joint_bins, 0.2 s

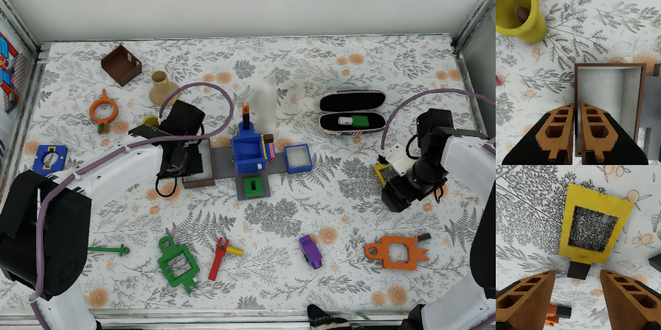R joints -8 104 62 -47 0 -40, 304 -348 16, 0 0 -100, 53 -85 0, 59. L joints -27 112 72 -35 -11 -31, 382 152 27, 32 5 -95, 13 -99 -1, 4. Camera 5 -2 845, 42 0 -91, -1 -100 -1

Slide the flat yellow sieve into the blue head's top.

129 129 128 129 128 128 154 128 128 128 128 128 128 0
